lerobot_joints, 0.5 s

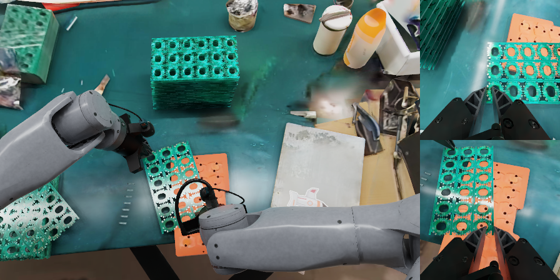R joints -30 -55 -23 -117 110 8 -64, 277 -16 25, 35 16 -93, 40 -92 0, 12. L joints 60 -45 -39 -89 -7 44 -48, 408 151 23, 15 -34 -93, -91 -41 0, 9. Camera 101 -39 858, 40 5 -92, 12 -99 0
{"right_j1.pos": -30.1, "right_j2.pos": -54.8, "right_j3.pos": -22.8, "right_j4.pos": -117.4, "right_j5.pos": 109.8, "right_j6.pos": 7.8, "right_j7.pos": -63.7, "right_grip.pos": 15, "left_j1.pos": 60.4, "left_j2.pos": -44.6, "left_j3.pos": -38.7, "left_j4.pos": -88.7, "left_j5.pos": -7.4, "left_j6.pos": 43.8, "left_j7.pos": -48.3, "left_grip.pos": 11}

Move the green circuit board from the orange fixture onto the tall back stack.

{"right_j1.pos": -20.9, "right_j2.pos": -49.4, "right_j3.pos": -17.3, "right_j4.pos": -125.5, "right_j5.pos": 119.3, "right_j6.pos": 17.1, "right_j7.pos": -65.5, "right_grip.pos": 0, "left_j1.pos": 56.1, "left_j2.pos": -40.7, "left_j3.pos": -41.8, "left_j4.pos": -97.0, "left_j5.pos": -9.8, "left_j6.pos": 54.3, "left_j7.pos": -52.1, "left_grip.pos": 0}
